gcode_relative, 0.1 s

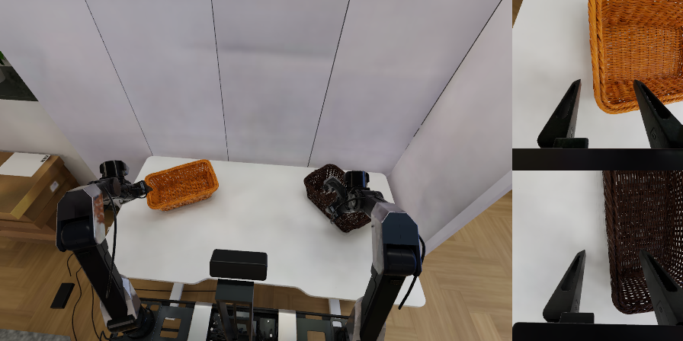R 411 -304 144, 50 14 -86, 56 -80 20, 62. L 413 434 138, 57 -4 -82, 36 -88 29, 62. Camera -130 -43 937, 66 4 -75, 8 -100 1

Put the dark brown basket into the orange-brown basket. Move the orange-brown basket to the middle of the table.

T1 G91 G1 X2.5 Y0.5 Z-1.2 A-0.4 B1.1 C1.0 S62.1
T2 G91 G1 X1.8 Y1.5 Z-1.2 A-0.5 B1.3 C0.3 S61.7
